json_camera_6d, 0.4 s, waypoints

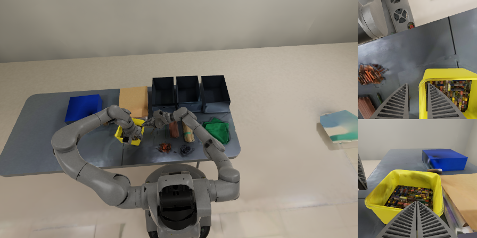R -261 46 1422, -89 24 39, 2 -83 55, 0. L -283 133 1329, 5 41 91, -98 -17 13, 35. Camera 1325, -1 -56 -83
{"right": {"position": [-0.261, 0.046, 1.422], "rotation": [-0.459, -0.498, -0.736, 0.017, -0.833, 0.553], "gripper": 0.000}, "left": {"position": [-0.283, 0.133, 1.329], "rotation": [-0.203, 0.895, -0.397, -0.978, -0.165, 0.127], "gripper": 0.035}}

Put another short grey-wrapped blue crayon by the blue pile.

{"right": {"position": [-0.261, 0.046, 1.422], "rotation": [-0.457, -0.496, -0.738, 0.014, -0.834, 0.552], "gripper": 0.000}, "left": {"position": [-0.331, 0.112, 1.355], "rotation": [-0.196, 0.845, -0.497, -0.980, -0.159, 0.116], "gripper": 0.037}}
